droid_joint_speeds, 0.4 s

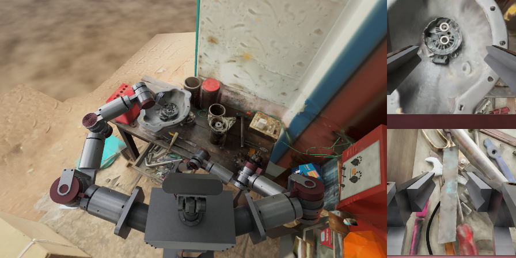R joints 151 -114 -130 -32 34 55 -12, 323 174 -57, 22 53 -82, 93 -38 0, 43. L joints -10 72 -10 -62 -78 79 -36, 616 181 252, 44 -20 -87, -43 -90 0, 82. Camera -188 5 1208, 56 0 -83, 3 -100 2

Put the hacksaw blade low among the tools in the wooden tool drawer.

[-0.03, -0.02, -0.02, -0.06, -0.06, 0.03, 0.10, 0.47, 0.00, 0.00, 0.00, 0.00, 0.00, 0.00, 0.00, 0.00]
